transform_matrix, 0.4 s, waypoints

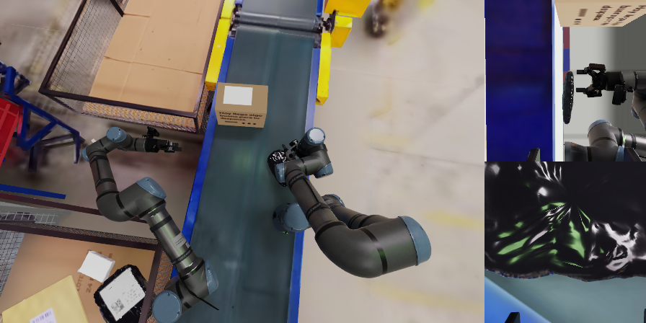R 223 -520 440, 0 0 -100, 100 -7 0, 88. L 619 -32 420, -60 -80 1, 1 0 100, 64. Camera 103 -99 1594, 22 -14 -97, -54 -84 0
right matrix: 0.074 0.997 0.000 0.223 0.997 -0.074 -0.001 -0.520 -0.001 0.000 -1.000 0.440; gripper: 0.088
left matrix: 0.800 0.009 -0.600 0.619 -0.600 0.002 -0.800 -0.032 -0.006 1.000 0.008 0.420; gripper: 0.064

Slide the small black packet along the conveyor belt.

right matrix: 0.091 0.996 0.000 0.213 0.996 -0.091 -0.001 -0.493 -0.001 0.000 -1.000 0.398; gripper: 0.087
left matrix: 0.800 0.004 -0.600 0.619 -0.600 0.002 -0.800 -0.033 -0.002 1.000 0.004 0.420
